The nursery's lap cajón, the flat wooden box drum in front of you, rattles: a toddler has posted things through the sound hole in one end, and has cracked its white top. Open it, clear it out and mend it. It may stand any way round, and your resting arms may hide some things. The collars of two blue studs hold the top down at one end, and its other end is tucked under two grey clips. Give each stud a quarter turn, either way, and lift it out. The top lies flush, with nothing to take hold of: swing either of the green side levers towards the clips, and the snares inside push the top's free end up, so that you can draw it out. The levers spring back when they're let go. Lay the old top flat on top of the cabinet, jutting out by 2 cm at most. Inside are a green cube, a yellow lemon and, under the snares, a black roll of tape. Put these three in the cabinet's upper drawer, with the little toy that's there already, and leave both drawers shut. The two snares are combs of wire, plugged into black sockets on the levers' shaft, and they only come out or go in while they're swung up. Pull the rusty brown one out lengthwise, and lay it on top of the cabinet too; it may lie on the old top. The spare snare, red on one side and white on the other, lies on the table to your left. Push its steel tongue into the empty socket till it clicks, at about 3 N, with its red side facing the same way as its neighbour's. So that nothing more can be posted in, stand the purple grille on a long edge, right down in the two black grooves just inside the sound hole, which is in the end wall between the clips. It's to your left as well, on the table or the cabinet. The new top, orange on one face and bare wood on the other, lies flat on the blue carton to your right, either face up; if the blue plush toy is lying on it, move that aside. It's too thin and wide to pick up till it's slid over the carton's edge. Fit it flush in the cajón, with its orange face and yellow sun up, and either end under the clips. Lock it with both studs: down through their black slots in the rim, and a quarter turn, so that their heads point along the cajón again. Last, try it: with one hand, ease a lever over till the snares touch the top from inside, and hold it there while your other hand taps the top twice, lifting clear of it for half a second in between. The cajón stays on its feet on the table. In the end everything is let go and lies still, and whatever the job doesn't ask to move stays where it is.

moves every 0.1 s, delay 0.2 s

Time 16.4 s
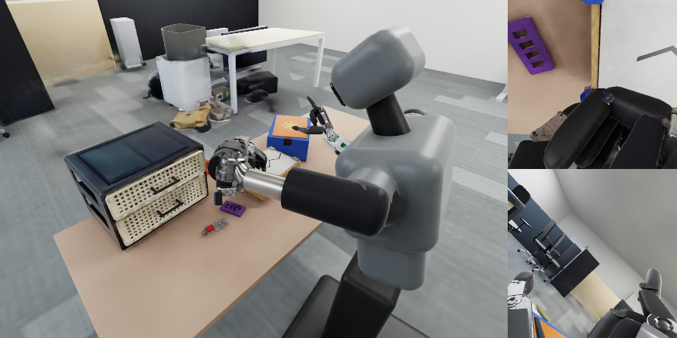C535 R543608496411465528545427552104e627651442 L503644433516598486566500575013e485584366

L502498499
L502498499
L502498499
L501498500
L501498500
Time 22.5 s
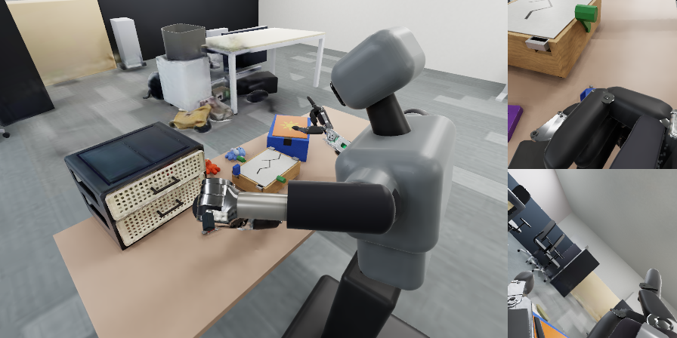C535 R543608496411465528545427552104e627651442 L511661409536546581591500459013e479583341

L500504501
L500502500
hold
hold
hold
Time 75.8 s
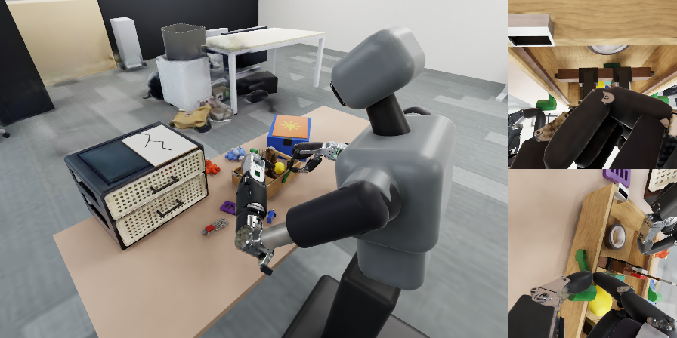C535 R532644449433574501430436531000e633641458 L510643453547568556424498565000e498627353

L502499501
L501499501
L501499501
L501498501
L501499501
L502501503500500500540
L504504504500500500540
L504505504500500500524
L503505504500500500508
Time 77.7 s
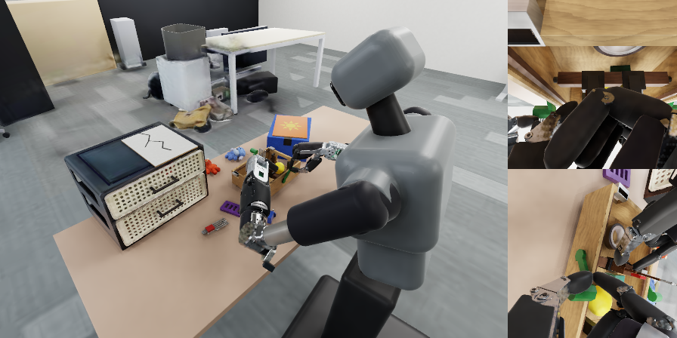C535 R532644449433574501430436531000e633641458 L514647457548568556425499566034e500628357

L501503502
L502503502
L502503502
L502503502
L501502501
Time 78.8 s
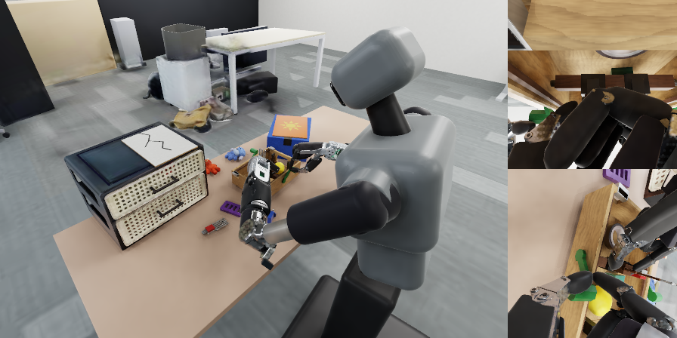C535 R532644449433574501430436531000e633641458 L515648458548568555425499566026e500628358

L500500500500500500488
L500500500500500500488
hold
L500497501
L500495501
L500493501
L501491501
L501487501
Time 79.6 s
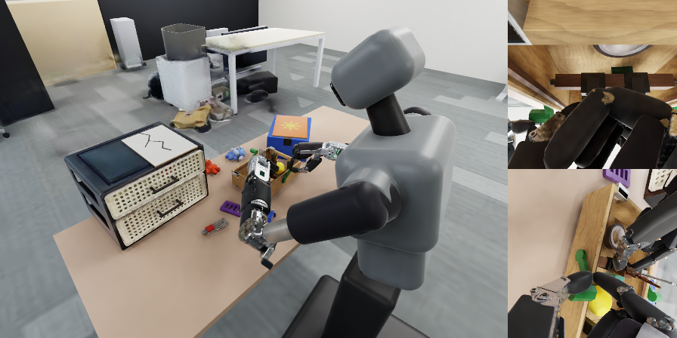C535 R532644449433574501430436531000e633641458 L515647458548568555425499566019e499627358

L501483501
L500479501
L500476501
L500485501
L500495501e496494501
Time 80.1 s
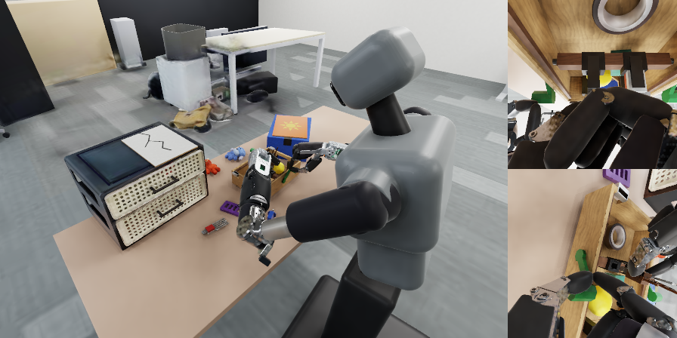C535 R532644449433574501430436531000e633641458 L516640459548568555425499566020e498625359

Le496496500
hold
hold
hold
L492483496
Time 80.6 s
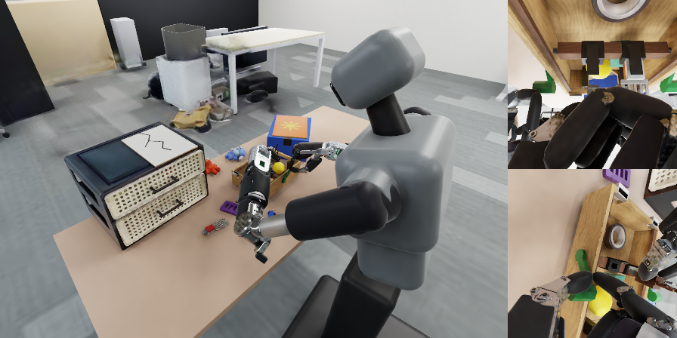C535 R532644449433574501430436531000e633641458 L516638459548568555425499566020e496623359

L484466493
L481457494
L482458493
L482459493
L482459493
L490475496e489479497
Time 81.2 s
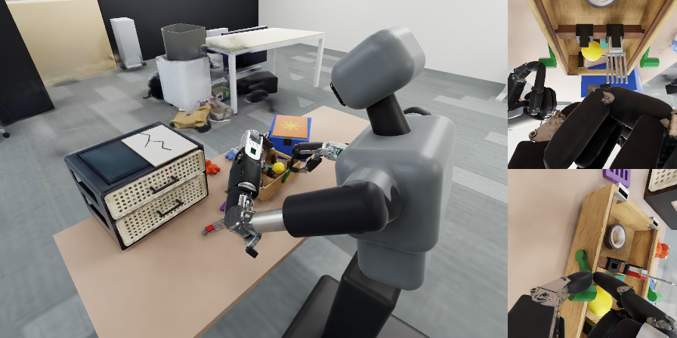C535 R532644449433574501430436531000e633641458 L507619455548568555425500566020e490615358

L497492499e494488498
hold
hold
hold
L496500502500500502490e498495501
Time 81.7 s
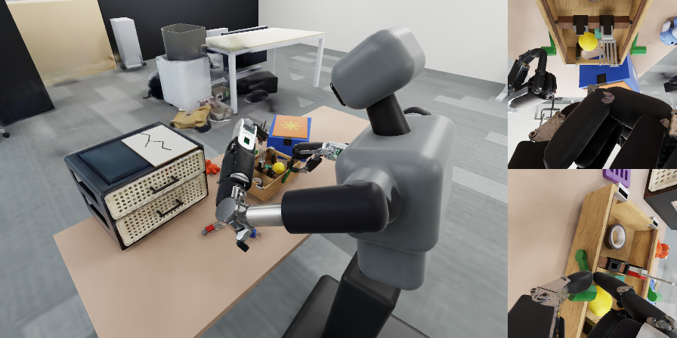C535 R532644449433574501430436531000e633641458 L504613454548568555425499566020e487608357

L486499506500502509490e495483503
L471495509500504518490e491467506
L454488509500505525490e490454506
L438477505499504529490e491446504
L426464498498502531490e495442501
L422452489498501531490e499443498
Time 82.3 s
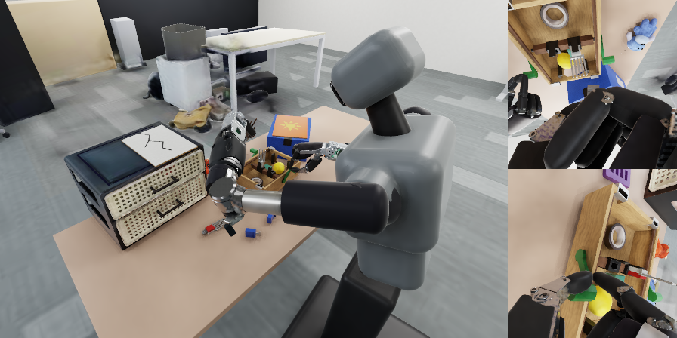C535 R532644449433574501430436531000e633641458 L486608458526581552435475571020e484591358

L429447482497499528490e502451495
L444452480497498522490e504462494
L466467485498498513490e503477496
L486487493499499505490e501491498
L498498499
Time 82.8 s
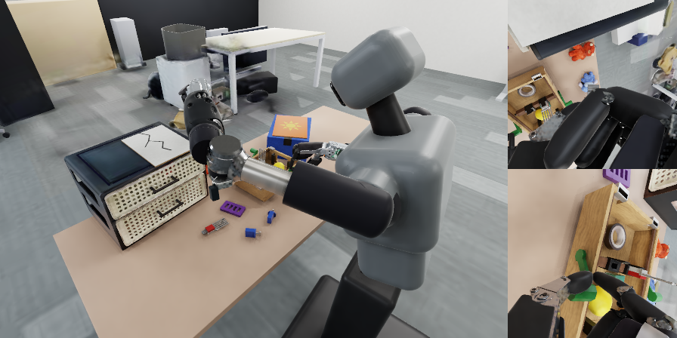C535 R532644449433574501430436531000e633641458 L456587451491587549450454573020e483570357

hold
hold
hold
L495504498498500502490e500500500
L481515491492501510490e500500501
L463527480484503519490e501500502
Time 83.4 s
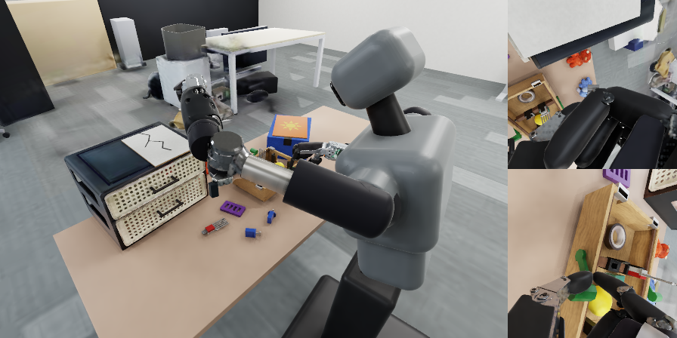C535 R532644449433574501430436531000e633641458 L453585449487587547452453574020e484568357

L450533469476505525490e501499503
L443531458470505528490e501499504
L443523451466505526490e502498504
L449514450467504522490e502498504
L461504458473503517490e501499502
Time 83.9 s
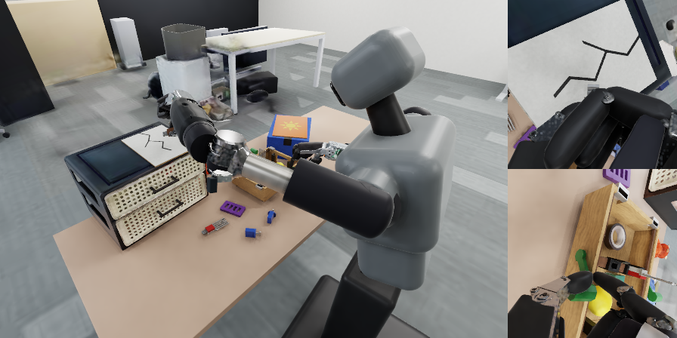C535 R532644449433574501430436531000e633641458 L430599434454588514475472593020e484568358

L477500473482501510490e500500501
L491500490493500504490e500500501
L499500499
hold
hold
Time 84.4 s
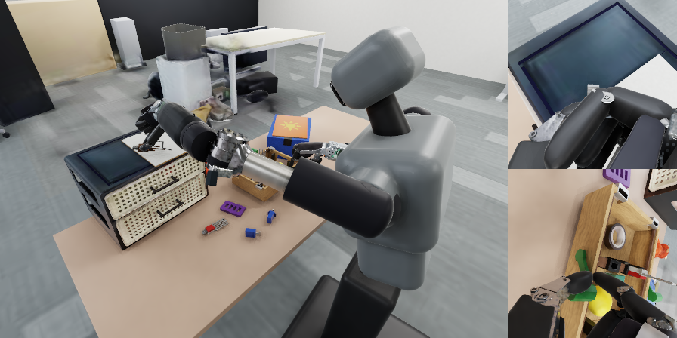C535 R532644449433574501430436531000e633641458 L416601419437576488481500598020e484567359

hold
L500502500
L500504500
L500505500
L500505500
L500505500
L500505500
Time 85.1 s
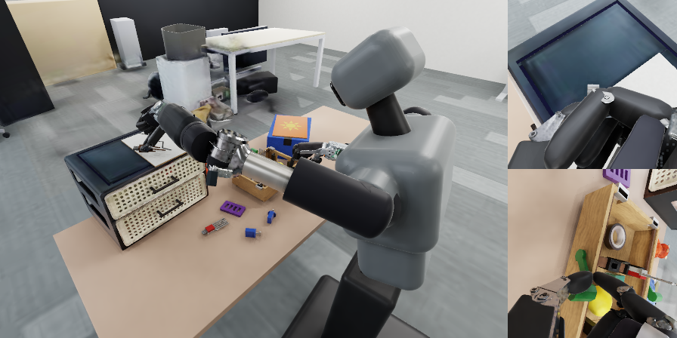C535 R532644449433574501430436531000e633641458 L416602419437576488481500598020e484568359

L500505500
L500504500
L500505500
L500505500
L501504500
